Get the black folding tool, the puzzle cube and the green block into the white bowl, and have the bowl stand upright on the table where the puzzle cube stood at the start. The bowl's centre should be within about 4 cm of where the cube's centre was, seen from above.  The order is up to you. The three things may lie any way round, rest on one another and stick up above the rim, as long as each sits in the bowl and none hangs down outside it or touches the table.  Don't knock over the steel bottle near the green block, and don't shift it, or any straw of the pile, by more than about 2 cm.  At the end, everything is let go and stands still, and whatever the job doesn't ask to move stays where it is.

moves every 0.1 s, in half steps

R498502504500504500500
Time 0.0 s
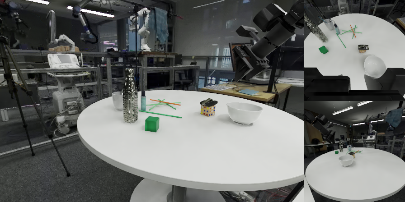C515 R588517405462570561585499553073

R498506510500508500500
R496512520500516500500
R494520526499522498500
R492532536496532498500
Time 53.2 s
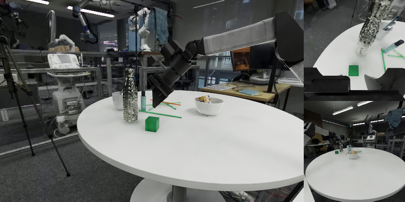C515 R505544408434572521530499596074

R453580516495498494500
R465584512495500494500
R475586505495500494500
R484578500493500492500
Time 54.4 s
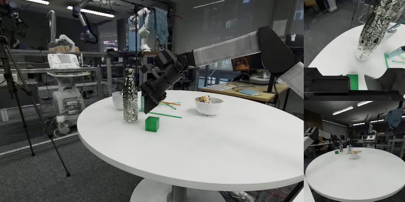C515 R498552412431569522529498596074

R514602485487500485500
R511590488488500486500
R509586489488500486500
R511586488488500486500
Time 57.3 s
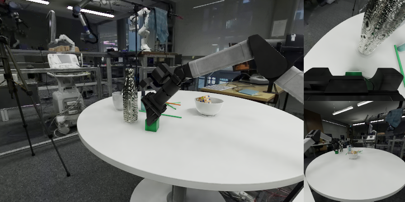C515 R499565410436574518529501596047

R500494503501500502460
R500494503500500500460
R498494501500500500460
R501484502
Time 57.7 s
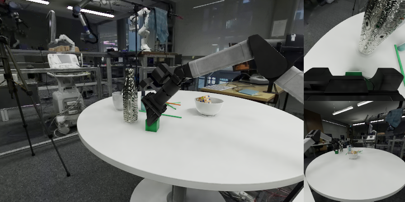C515 R500565410436575518529501596047

R503472500
R507448496
R510426497
R516392497505500506490
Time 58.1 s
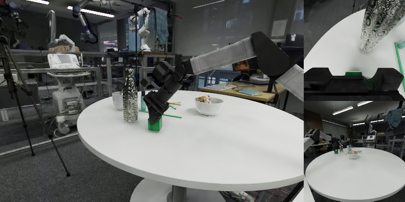C515 R503562408439578516529503596047

R518368500506502510490
R532360510508506512490
R543366519506510510490
R556396528505512506490
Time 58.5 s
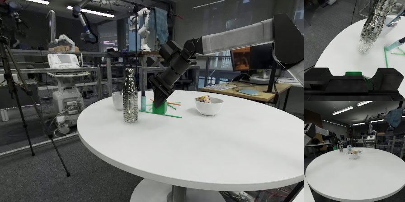C515 R508542406437575518530502595047

R567424545504518505490
R574454555503520503490
R582476553500522500490
R586498550497524497490
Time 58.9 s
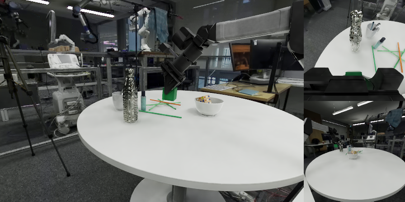C515 R519532413436572526538501592047

R584506552499524496490
R584506555500524497490
R584502557502524499490
R584500557502526499490
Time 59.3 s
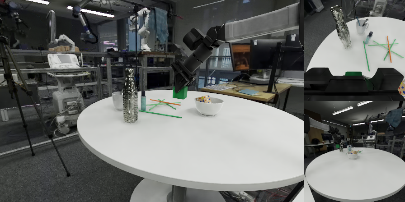C515 R531532421439573532548502588047

R584498557502526499490
R585500556502526499490
R585502556500526497490
R587504555500526497490
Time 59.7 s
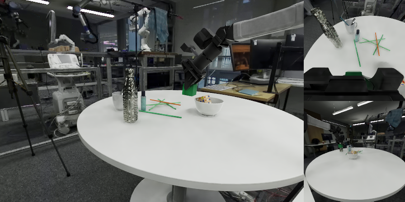C515 R543530430443572540558502581046

R587504555500526497490
R587504552500526497490
R585504553502526499490
R585502553502526499490
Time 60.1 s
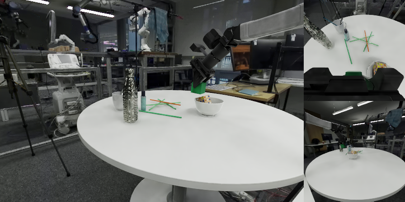C515 R555529438448572546568502574046

R587502552499524498490
R587504552499524498490
R587504552499524498490
R582512553500522497490
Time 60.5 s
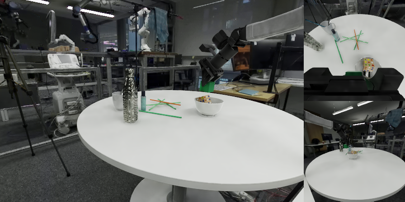C515 R568529446454571552576502565046

R574518552502520499490
R552520542500514497490
R541532536497510497490
R533544532497506497490
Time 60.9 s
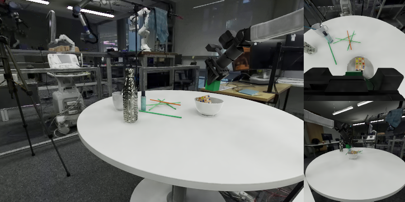C515 R576528452457570557581501559046

R529550533497506497490
R529560531493504495490
R523568520489502493490
R517572517488500495490
